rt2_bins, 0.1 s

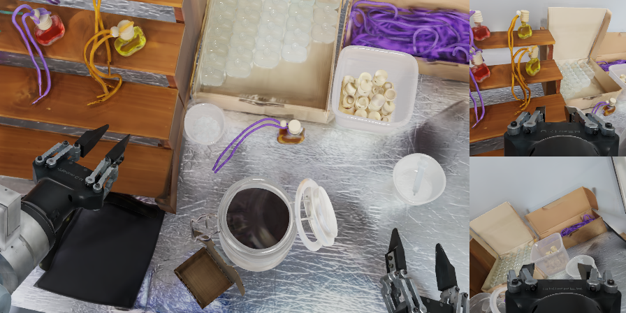R 289 -182 182, 92 17 -34, -1 -89 -46, 68. L 347 214 187, 80 -24 -54, -25 -97 6, 31. Camera 128 14 1008, 26 5 -96, 20 -98 0

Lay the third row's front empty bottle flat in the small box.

0 127 130 126 137 132 126 88 133 120 128 127 134 129 182
